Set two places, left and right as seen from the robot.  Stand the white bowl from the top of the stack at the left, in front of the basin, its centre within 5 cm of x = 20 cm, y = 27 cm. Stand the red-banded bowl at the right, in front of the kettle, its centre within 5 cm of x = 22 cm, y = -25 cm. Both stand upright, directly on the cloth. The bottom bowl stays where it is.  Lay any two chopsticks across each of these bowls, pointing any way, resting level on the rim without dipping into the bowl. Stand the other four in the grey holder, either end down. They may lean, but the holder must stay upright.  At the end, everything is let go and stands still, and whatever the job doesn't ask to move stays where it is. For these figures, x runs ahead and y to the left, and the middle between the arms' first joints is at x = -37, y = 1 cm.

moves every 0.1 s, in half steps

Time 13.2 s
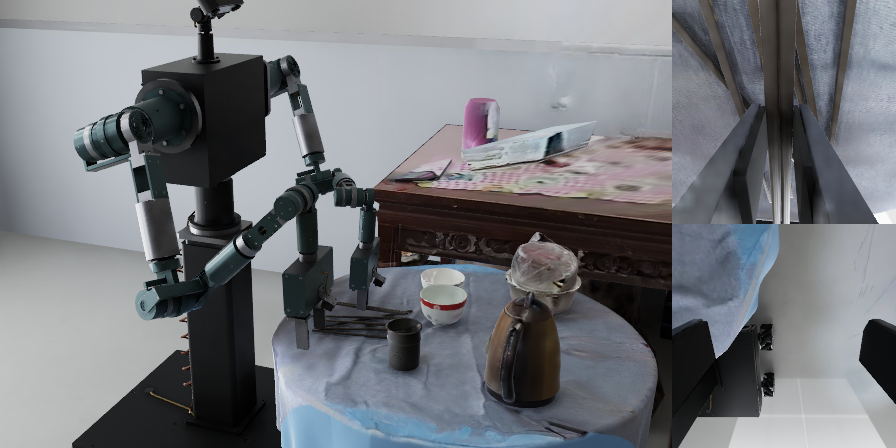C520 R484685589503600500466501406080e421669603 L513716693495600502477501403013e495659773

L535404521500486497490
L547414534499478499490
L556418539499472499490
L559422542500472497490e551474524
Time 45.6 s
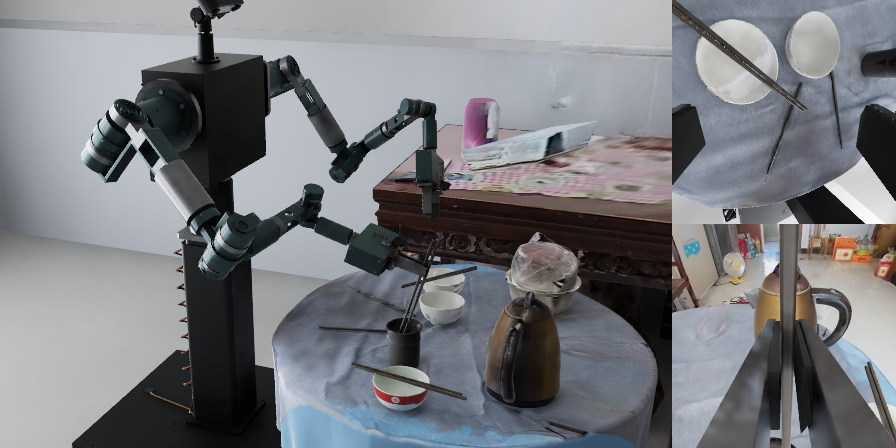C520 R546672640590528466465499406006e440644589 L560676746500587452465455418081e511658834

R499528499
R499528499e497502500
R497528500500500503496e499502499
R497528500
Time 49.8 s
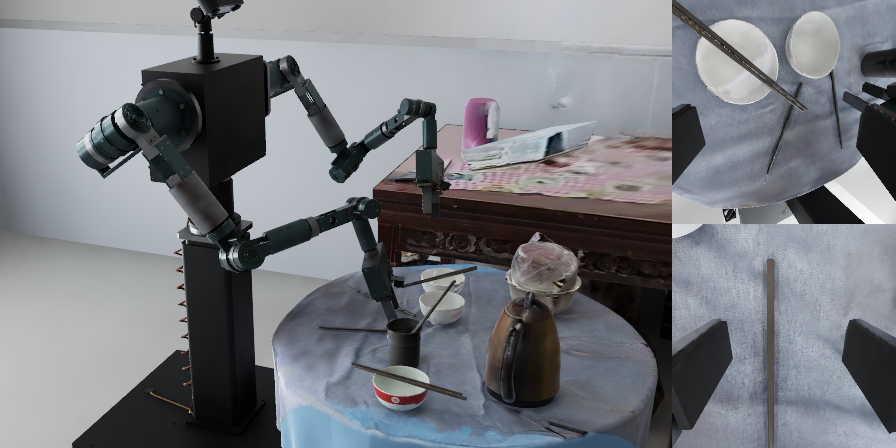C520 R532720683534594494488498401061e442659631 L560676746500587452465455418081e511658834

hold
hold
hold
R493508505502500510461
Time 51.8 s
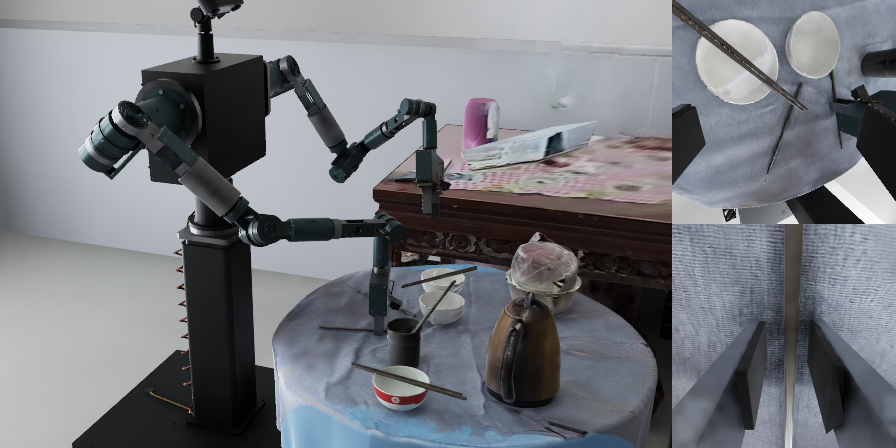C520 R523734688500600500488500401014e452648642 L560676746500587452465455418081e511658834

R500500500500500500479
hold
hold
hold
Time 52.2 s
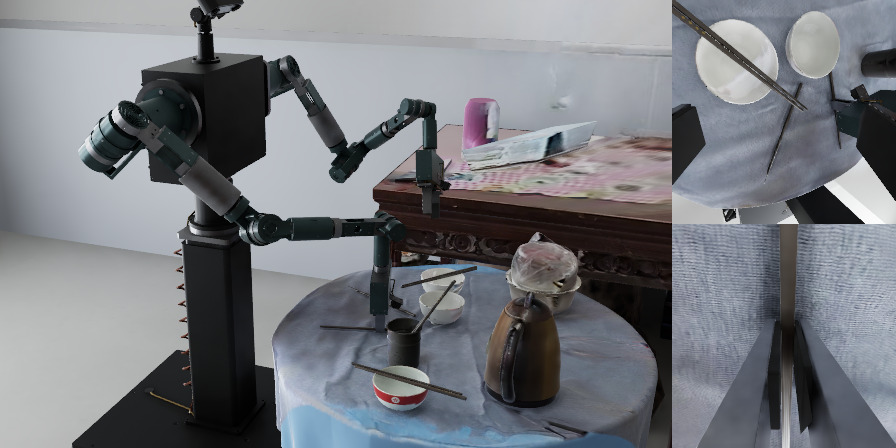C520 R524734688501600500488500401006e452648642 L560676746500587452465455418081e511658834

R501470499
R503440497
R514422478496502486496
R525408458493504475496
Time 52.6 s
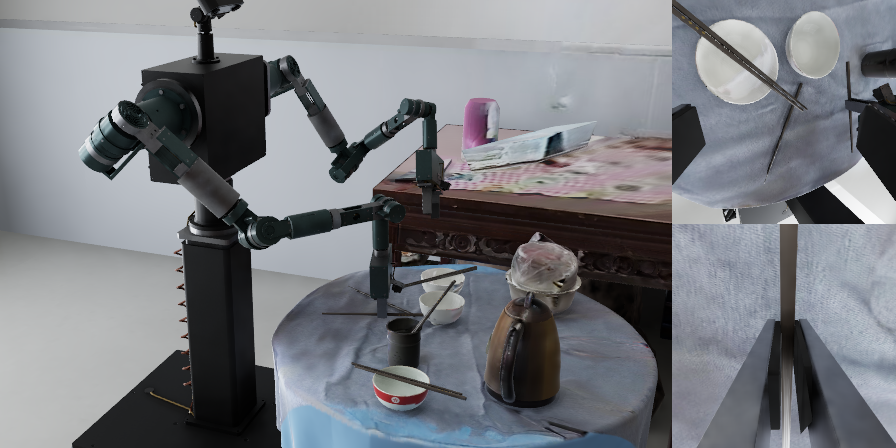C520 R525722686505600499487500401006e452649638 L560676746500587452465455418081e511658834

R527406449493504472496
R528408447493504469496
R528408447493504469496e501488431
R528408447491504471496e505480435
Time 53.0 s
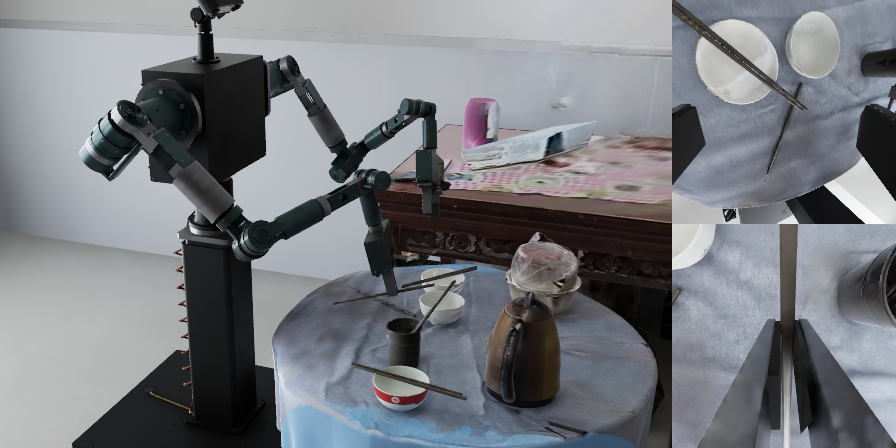C520 R531702676526596494483498401006e451650623 L560676746500587452465455418081e511658834

R530412446491504468496
R527418449493506466496
R522434455491506465496
R520448459491504465496
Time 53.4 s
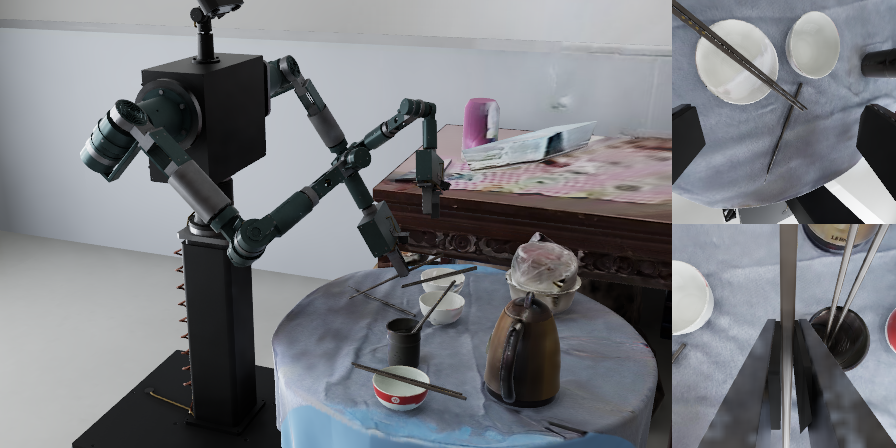C520 R536684665549586486478496402006e450647612 L560676746500587452465455418081e511658834

R518460462491504465496
R517466467491506465496
R514472470491506468496
R514474470491504468496
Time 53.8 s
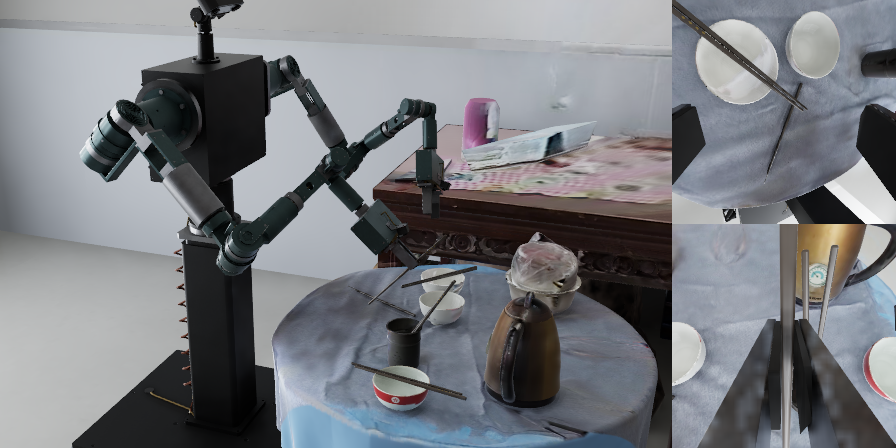C520 R542675656572566477473496404006e445649604 L560676746500587452465455418081e511658834

R513478471491504465496
R511480472491506465496
R511482472490506467496
R511482472491504465496
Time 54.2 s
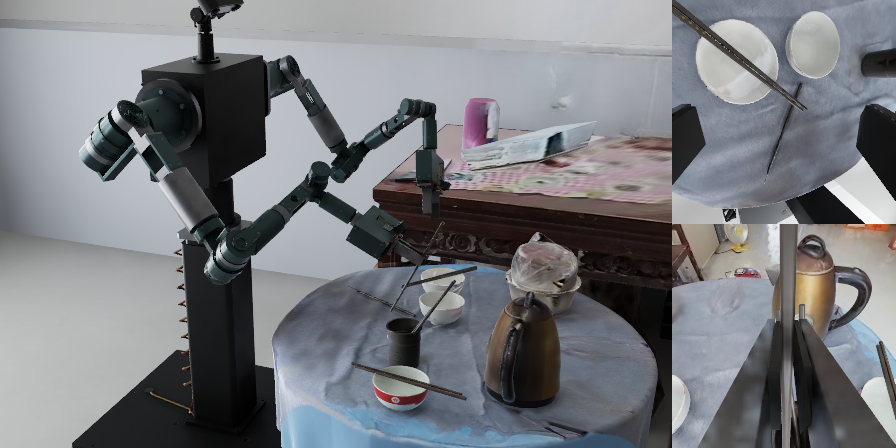C520 R545669650586541470468498405006e440652599 L560676746500587452465455418081e511658834

R510486477494504471496
R507490480494504476496
R504494490495502488496
hold
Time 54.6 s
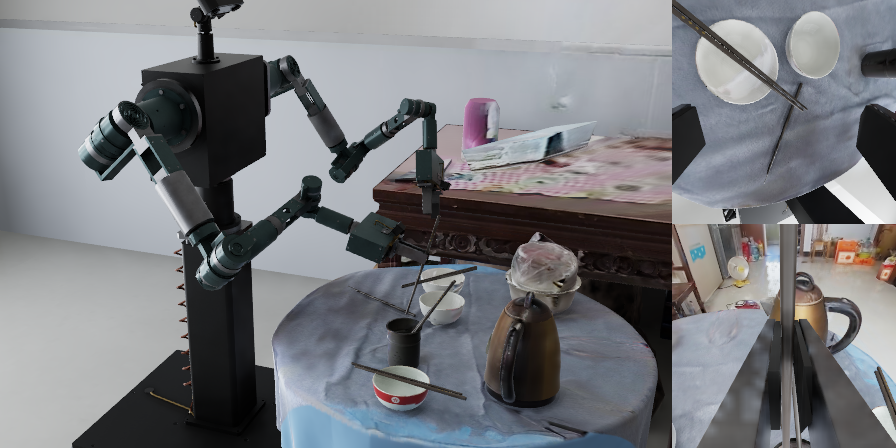C520 R547667647590527467466500406006e437653597 L560676746500587452465455418081e511658834

hold
hold
R499512501
R499524501
R497530503
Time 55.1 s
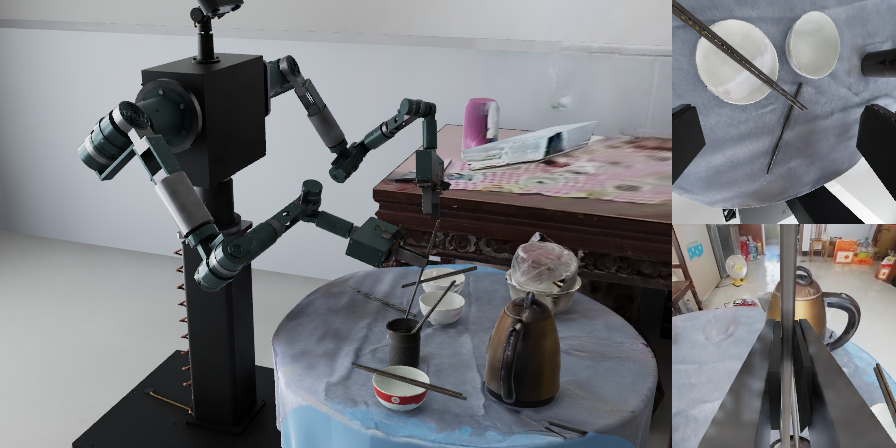C520 R546670646590527466465499406006e436654598 L560676746500587452465455418081e511658834

R499522501
R499522501
R499526501
R496528502
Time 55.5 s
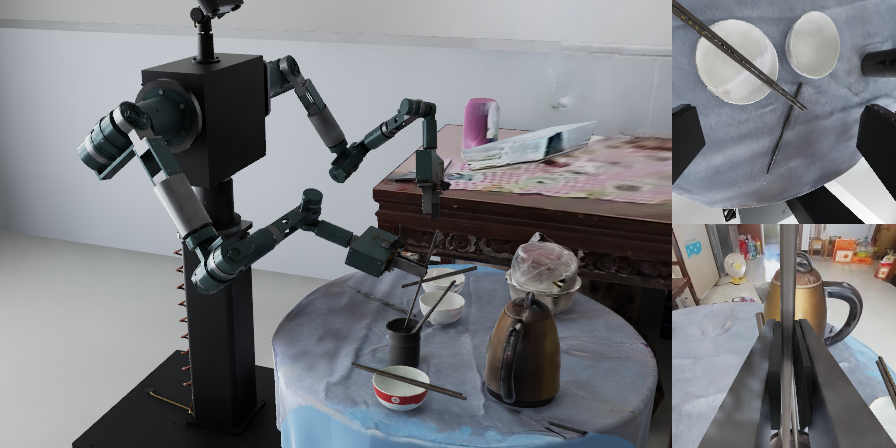C520 R546675646590527466465498406006e434656598 L560676746500587452465455418081e511658834

R497528503
R497528503
R497528503
R499518501
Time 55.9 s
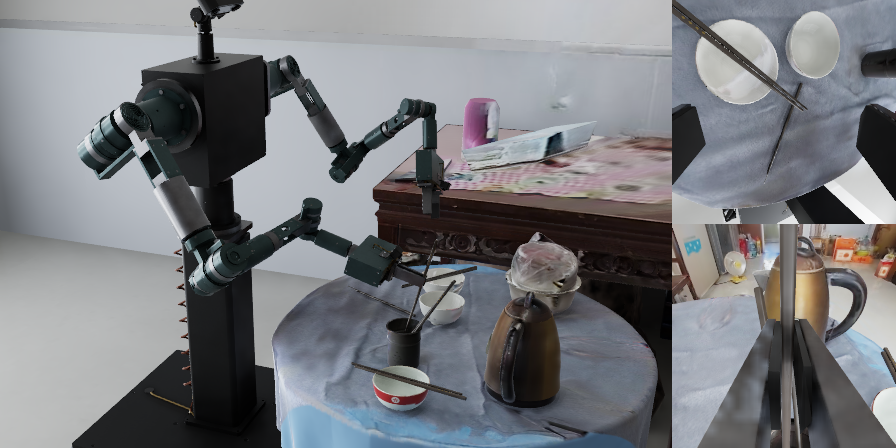C520 R546681646590527466465498406006e433658599 L560676746500587452465455418081e511658834

R497518500
R499524501
R499528501
R497528503
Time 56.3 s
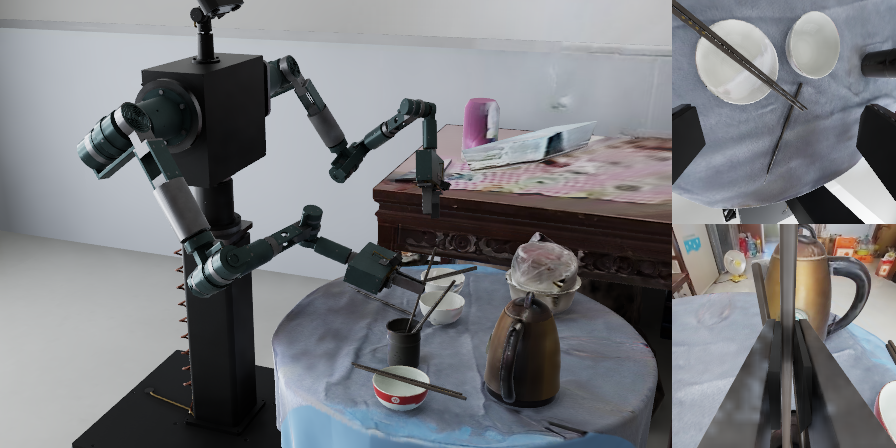C520 R545685646590527466465498406006e432659600 L560676746500587452465455418081e511658834

R497528503
R497528503
R499518501
R497518500
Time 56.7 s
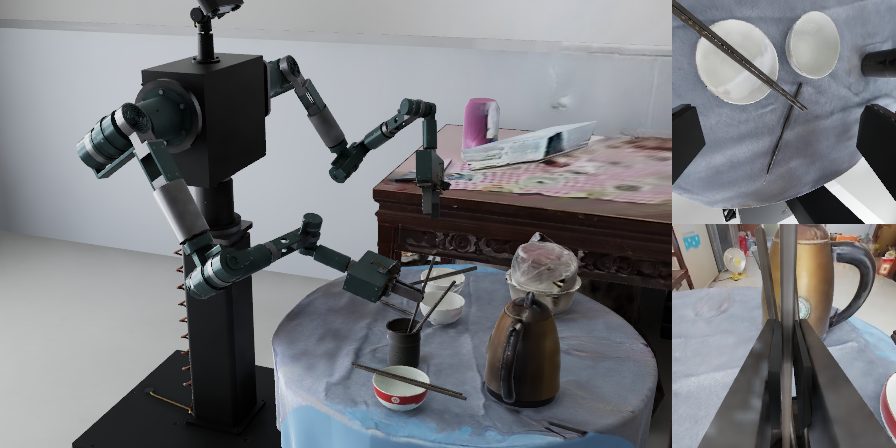C520 R545691647590527466465498406006e431660601 L560676746500587452465455418081e511658834

R497524500
R497528503
R497522503
R499512501
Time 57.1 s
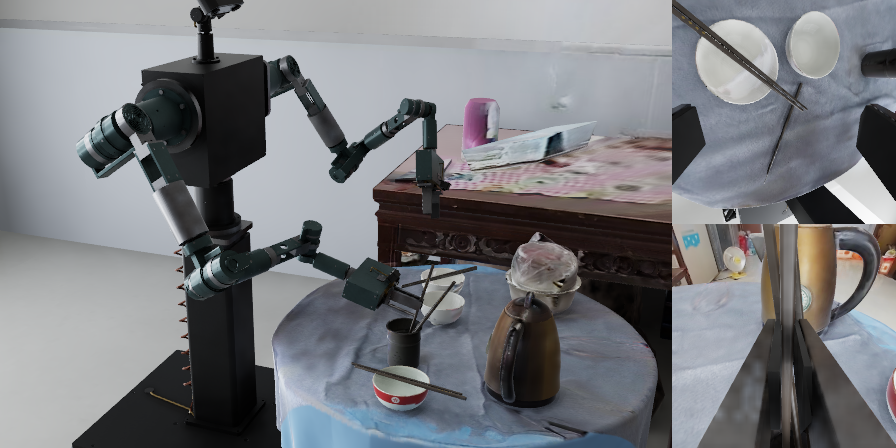C520 R545695647590527466465498406006e430661603 L560676746500587452465455418081e511658834

R500506500
R500502500501500499522
R500500500501500499522
R500502500500500500510
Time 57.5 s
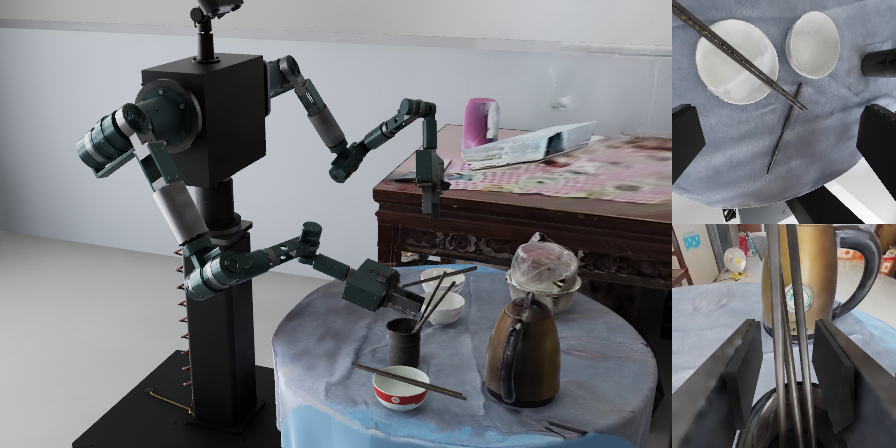C520 R545696647590527466465499406027e430662603 L560676746500587452465455418081e511658834

hold
hold
hold
R481486507503500511534
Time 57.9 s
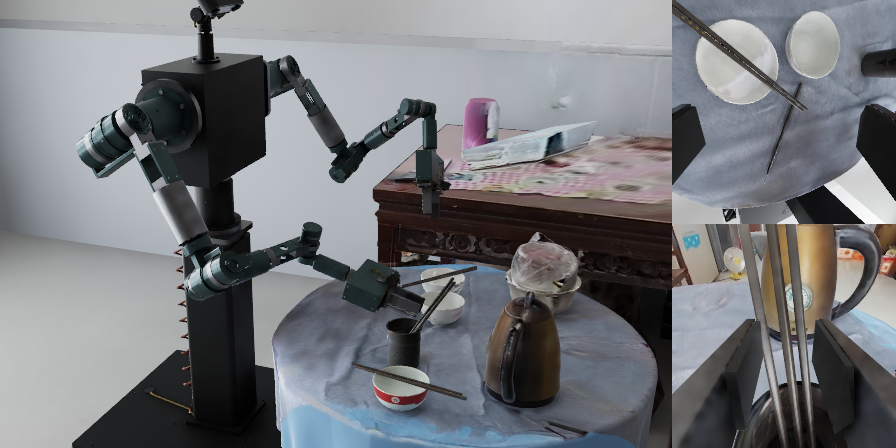C520 R544696648590529466465499406038e430661602 L560676746500587452465455418081e511658834

R460472515508500521534
R449458518511498526512
R440452522512498532500
R444446506511490529500
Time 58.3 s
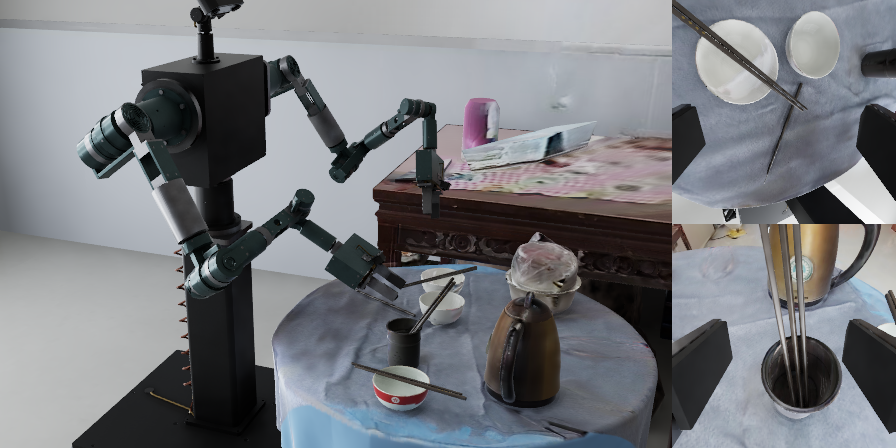C520 R531688654581551473468500405061e430658597 L560676746500587452465455418081e511658834

R450446493513480525500
R461452468509474516500
R475458453509468508500
R477462445507468507500
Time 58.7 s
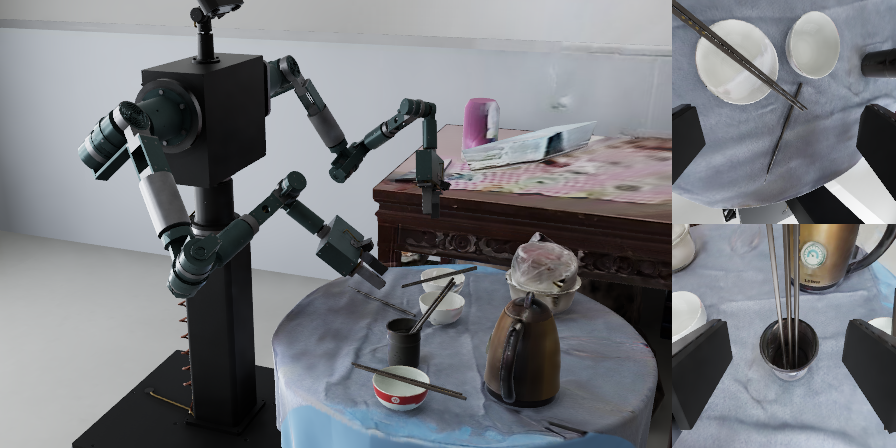C520 R522680648577563495490505401061e424647578 L560676746500587452465455418081e511658834

R477464439506468505500e443402384
R478464440507468507500e436390392
R478462437505468507500
R478462440506468505500
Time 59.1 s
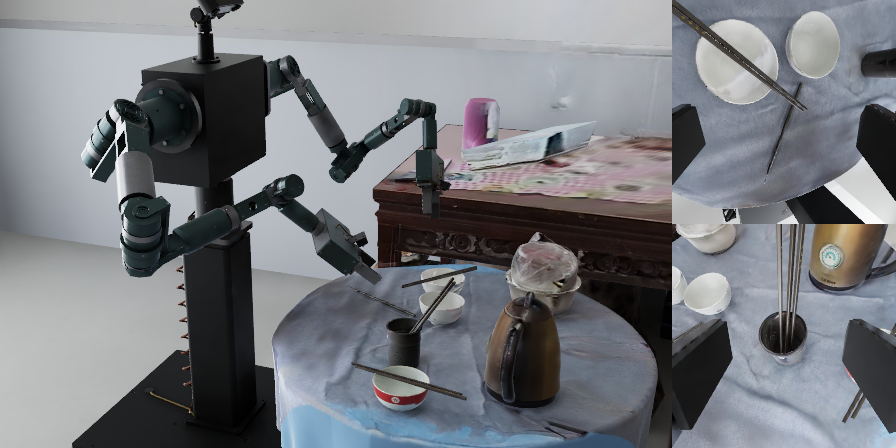C520 R517671638572566521517512402061e410627557 L560676746500587452465455418081e511658834

R477464439507470507500
R481470443505474507500
R486476453504478504500e456444477
R493488472503488503500e478466488
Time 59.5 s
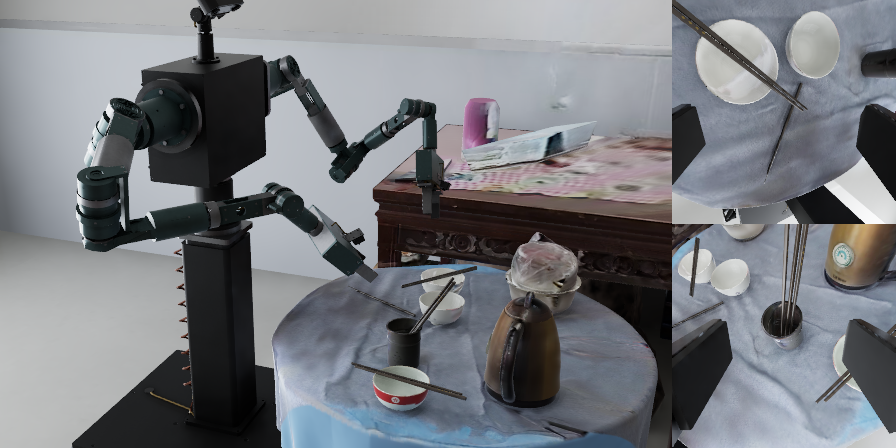C520 R513665628563568537534518408061e398613550 L560676746500587452465455418081e511658834

R501498487
hold
hold
hold
L497510497504502498500e500500500
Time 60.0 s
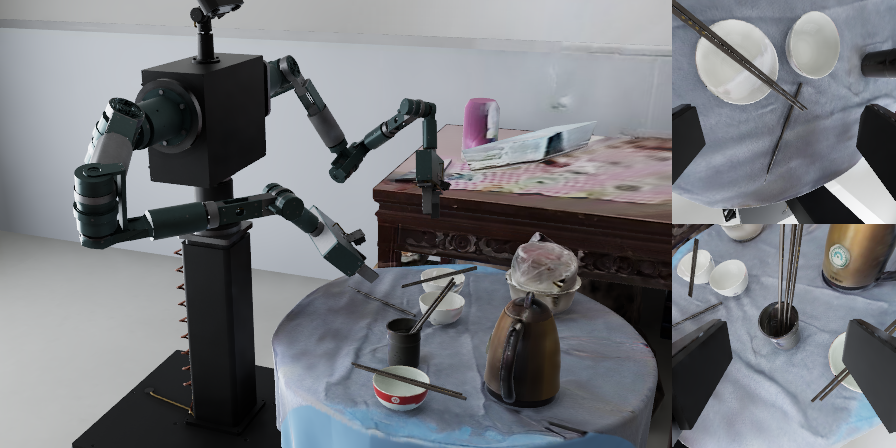C520 R513665627563568537534518408061e397612549 L560676746500588452464455418081e511658834

L491534492510504495500e497504497
L479564484516506491500e491510495
L466588478523510486500e487514494
L455600473525516482500e485518492
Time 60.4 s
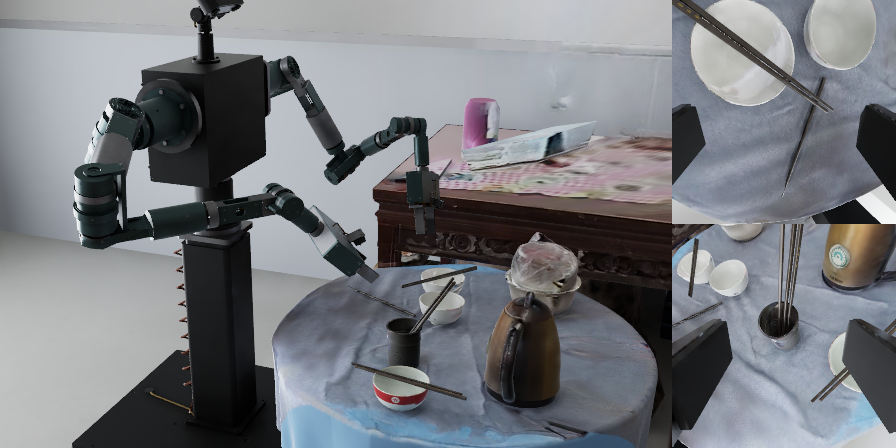C520 R513665627563568537534518408061e397612549 L556691742506593464456470415081e509660833

L443602468524522479500e481520491
L431598463522526479500e481522488
L424586459517528478500e480522490
L421572462513528477500e478520491
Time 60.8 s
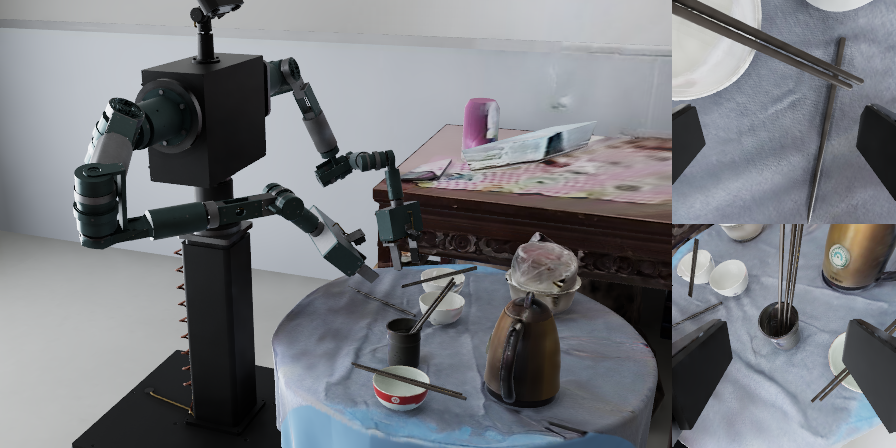C520 R513665627563568537534518408061e397612549 L542710734518595476437492423081e505664831

L424558464509526481500e478518494
L436542472504520487500e484514494
L459522482501512493500e490508499
L483508495e497502497
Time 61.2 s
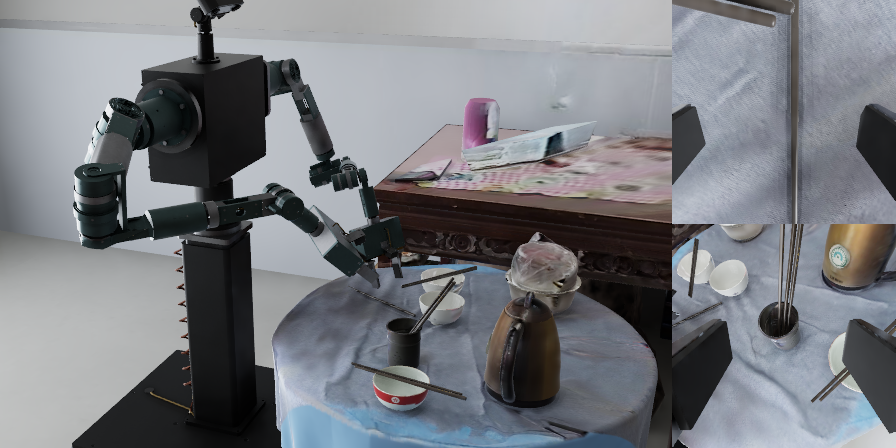C520 R513665627563568537534518408061e397612549 L531718729523594476427501432081e502667830

hold
hold
hold
hold
L493510505507500507460
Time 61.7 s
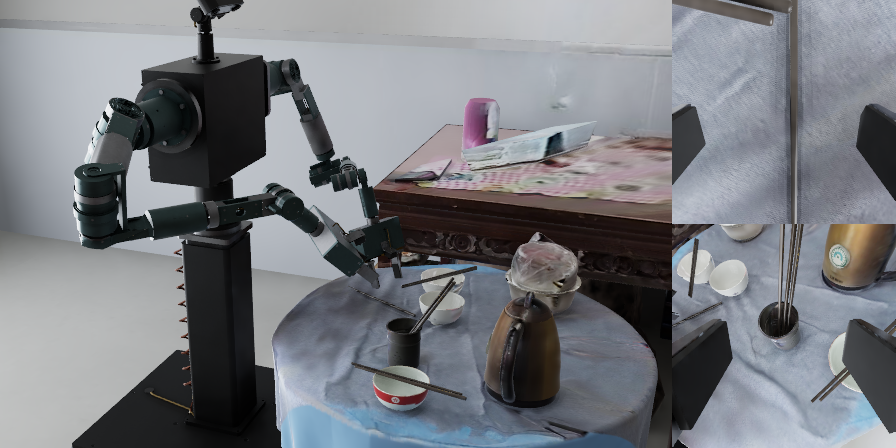C520 R513665627563568537534518408061e397612549 L530719729522595477427500431070e502667829

L485520508515500513460
L492512503512500511463e472522462
L492512503512500511481e462528458
L479520503514498518500
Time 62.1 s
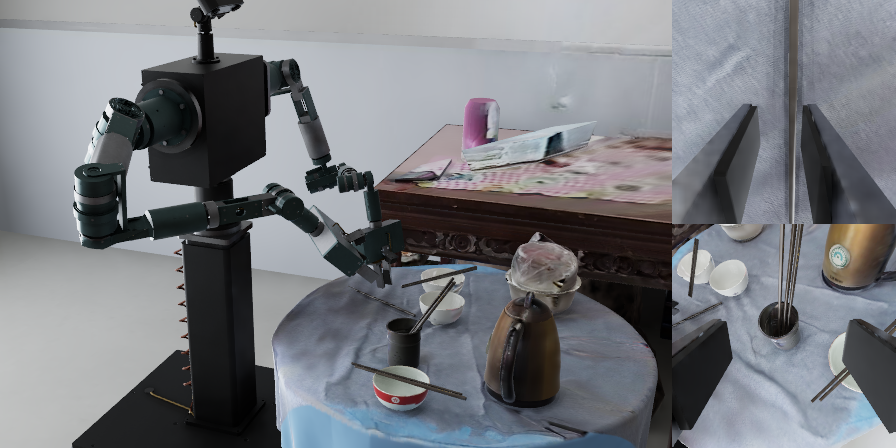C520 R513665627563568537534518408061e397612549 L529721730515598486427501431021e499670822

Re503486497 L480520504515498516500
Re503484497 L490512505510500509500e481512470
L493512502507500507500e476514470
L487522502509498511500
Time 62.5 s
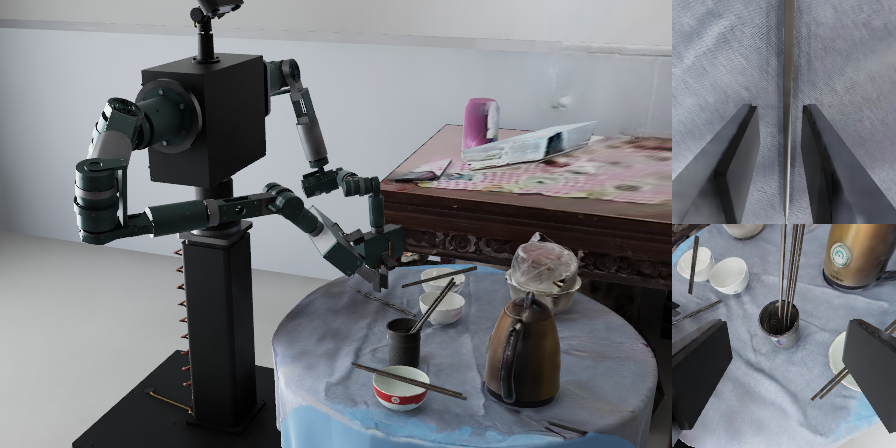C520 R512665627563568537535518408061e398610549 L525726732505600496428501431021e496672814

L488524505512500514500
L495512503507500507500
L499514499e478510488
L500526500e473514492
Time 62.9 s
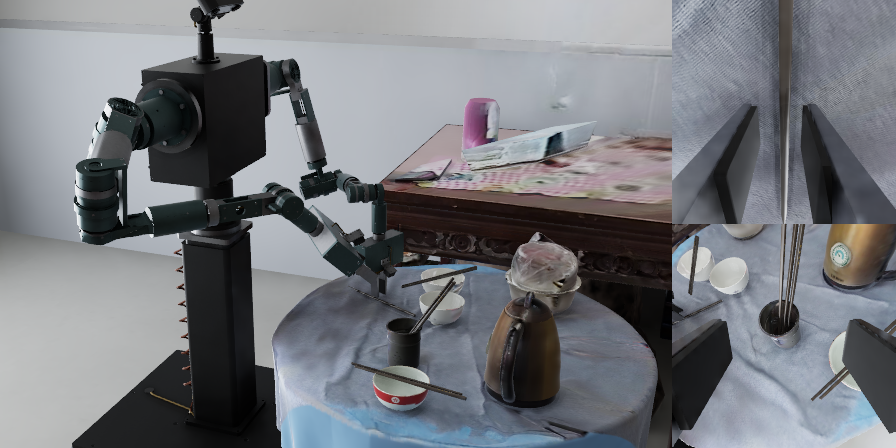C520 R512665627563568537535518408061e398610549 L525730732501600501428501431021e495672811

Re503484497 L496522499
Re504482498 L497510500
L500504500
L500502500500500500479
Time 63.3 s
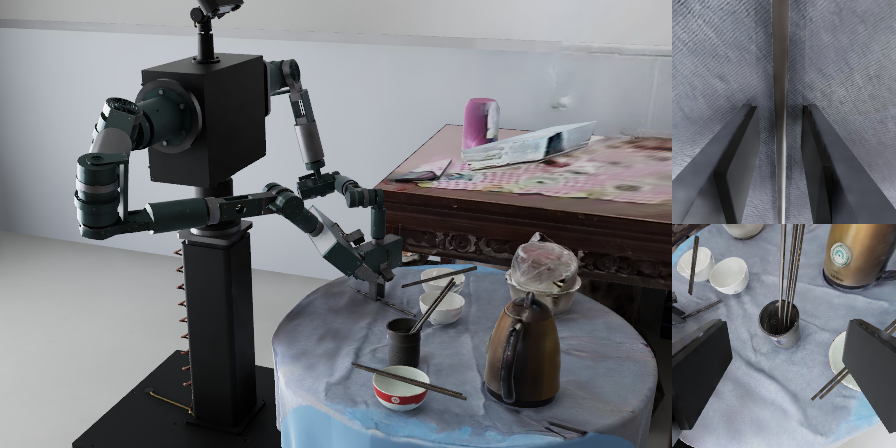C520 R512665627563568537535518408061e398608549 L524732732500600501428501431013e493673811

L499502501500500500479e491504495
Le491504495
hold
hold
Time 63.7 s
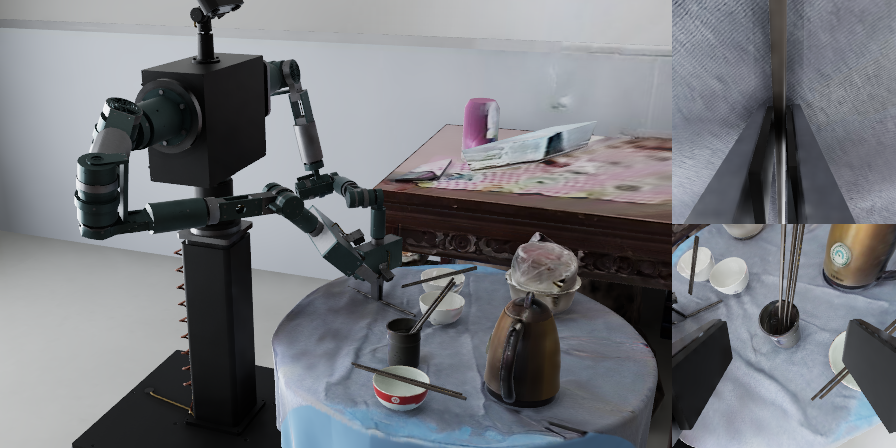C520 R512665627563568537535518408061e397607549 L524732732500600501427501431006e492674810

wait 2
R484482485499496499500 L489476488
R467466471499492499500 L478452477
R455450454499490501500 L483436453493502493496
R446440443499486501500 L489428434485502489496
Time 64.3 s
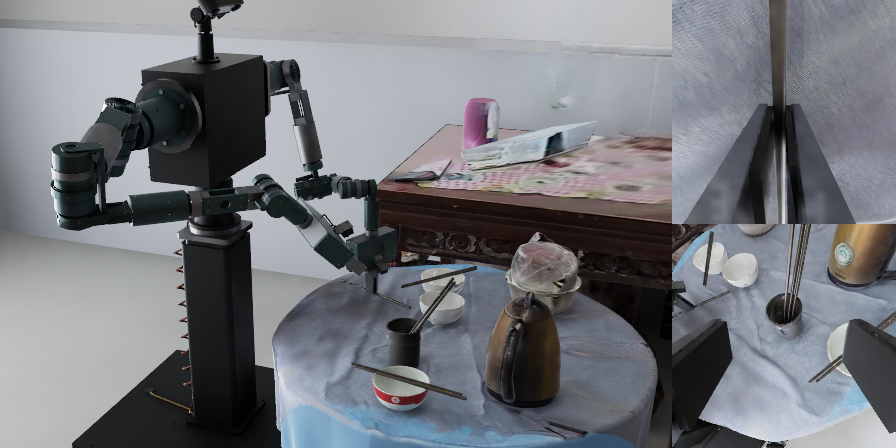C520 R506659623560569541541519411061e390603547 L520725728501600500428501431006e492674806

R467458459499492499500 L496450448487500491496e487502470
R486484479 L503476470491500492496e483504482
R490490491500498500500 L504484477493500493496
R491490489500496500500 L504486477494500495496
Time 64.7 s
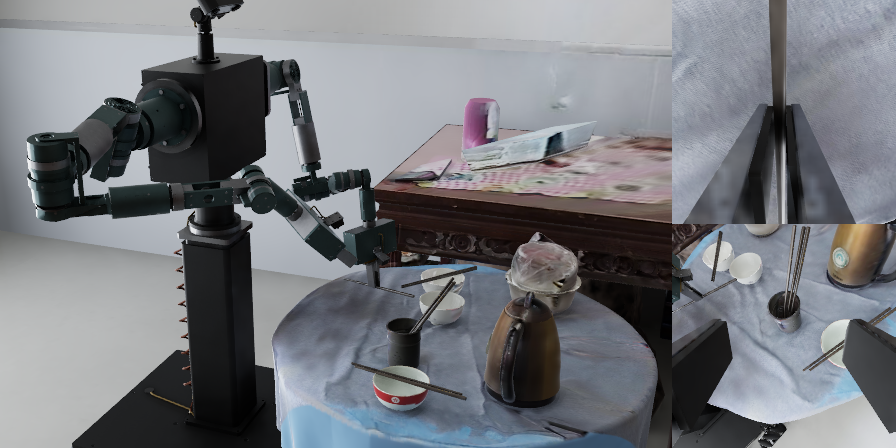C520 R501653618558568544545518412061e382599547 L521716719508599492428500431006e490674802

R492490490 L504486477493502496496
R491490492499498499500e487482499 L506484476491502495496
R490488491e486480501 L506484476493500493496
R492490490500498500500 L503488481494500495496e488504489
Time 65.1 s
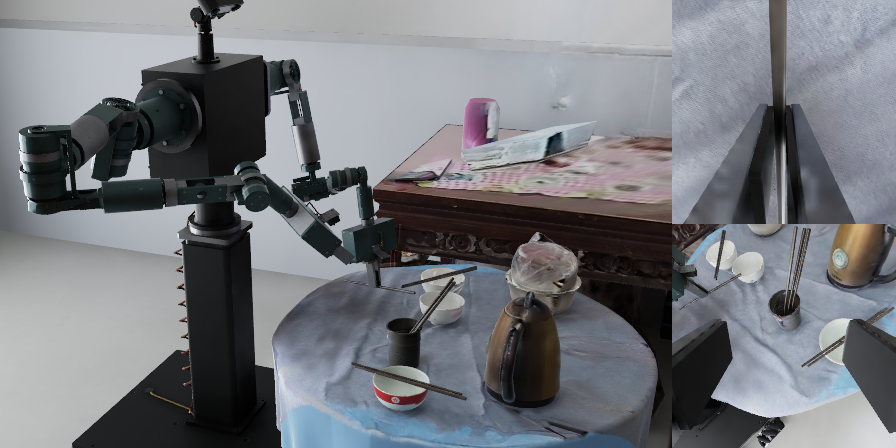C520 R499650616558569545546518413061e379597547 L521714714512598486427499431006e490674801

R497496495 L503488481494500495496e487504488
L503486479494500495496
L504484477494500495496
L506484476493500493496
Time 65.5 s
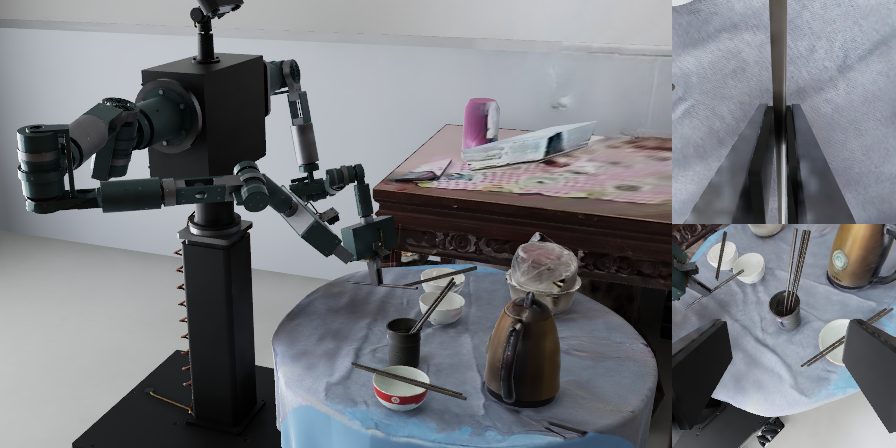C520 R498649615558568545547518413061e379596547 L523710709517597481427499431006e488674799

L506484476493500493496
L504486477494502495496
L504486477494502495496
L505488483494500495496
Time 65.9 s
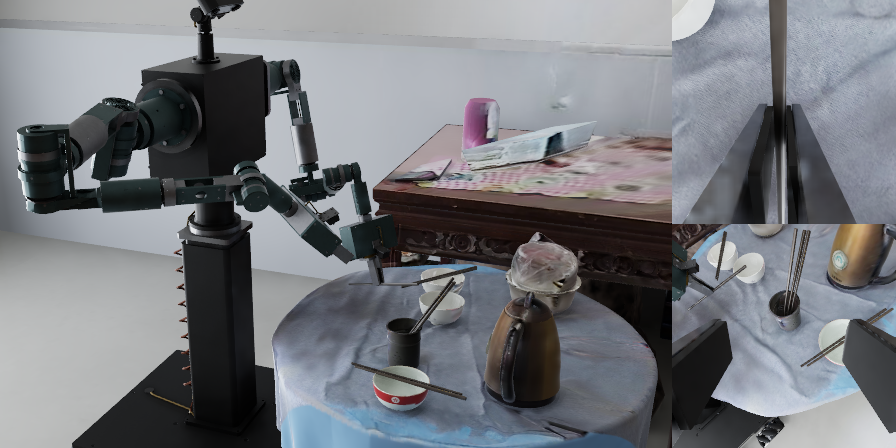C520 R498649615558568545547518413061e379596547 L523708704521595476427498432006e488674797

Re500488500 L505486483493500496496
Re500486500 L505486480493500496496e488502492
L504486477493500493496e488502489
L503484476493500493496
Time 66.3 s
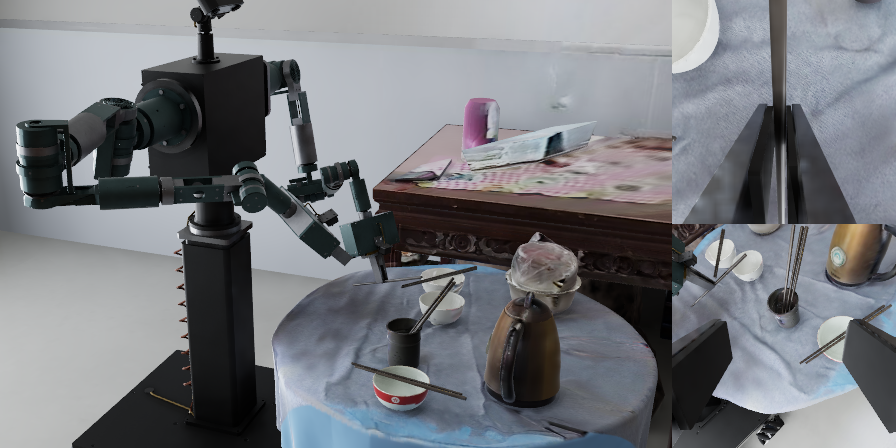C520 R498650614557569545546518413061e378594547 L525704699525592470427498432006e487674796

L504484477494500495496
L504484477493500493496
L504486477493502493496
L503490481496502496496
